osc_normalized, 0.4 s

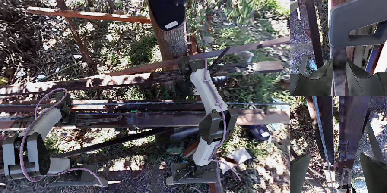R 340 -216 950, 4 -3 -100, -100 1 -4, 86. L 262 348 808, 15 27 -95, 98 7 18, 21. Camera -96 -25 1648, 53 -4 -84, -2 -100 3

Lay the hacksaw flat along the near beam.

[0.000, 0.000, 0.000, 0.000, 0.000, 0.000, -1.00, -0.006, -0.001, -0.002, 0.002, 0.004, 0.005, 1.00]
